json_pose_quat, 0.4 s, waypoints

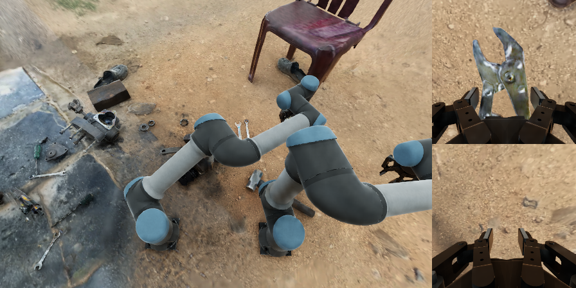R 231 -691 262, -1 0 -100, -82 -57 0, 36. L 598 -369 127, 1 0 -100, 8 -100 0, 70. Camera -122 32 1072, 50 0 -87, 4 -100 2
{"right": {"position": [0.231, -0.691, 0.262], "rotation": [0.000, -0.887, 0.462, 0.004], "gripper": 0.036}, "left": {"position": [0.598, -0.369, 0.127], "rotation": [0.002, 0.999, 0.039, 0.003], "gripper": 0.070}}

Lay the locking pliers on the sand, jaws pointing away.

{"left": {"position": [0.596, -0.406, 0.037], "rotation": [0.000, 0.999, 0.039, 0.001], "gripper": 0.029}}
